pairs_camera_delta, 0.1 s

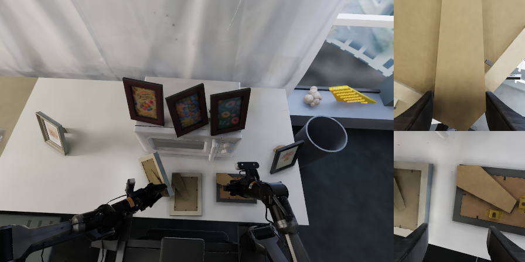R 152 215 793, -30 18 94, 95 10 29, 58. L -145 242 836, 71 -19 68, 36 -73 -58, 48. Camera 992, 2 -43 -90

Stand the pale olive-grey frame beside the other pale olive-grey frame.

R: position x=-54 y=+16 z=-24 rotation rx=+10.1 ry=-20.4 rz=-10.5 grip=+1 | L: position x=+29 y=+9 z=-7 rotation rx=+19.5 ry=-2.8 rz=+16.9 grip=-44
